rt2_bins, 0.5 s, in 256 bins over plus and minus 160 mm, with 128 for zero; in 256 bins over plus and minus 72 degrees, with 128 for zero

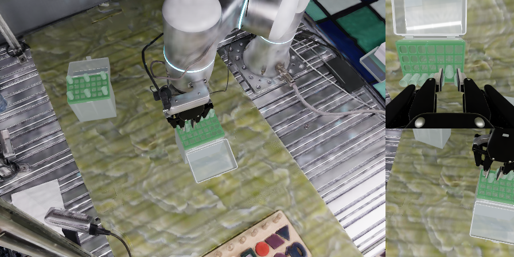R 409 169 170, 0 0 -100, 99 -12 0, 22. Camera 615 528 1008, -23 -37 -90, -88 48 2

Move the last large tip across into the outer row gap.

0 130 129 118 128 128 128 197
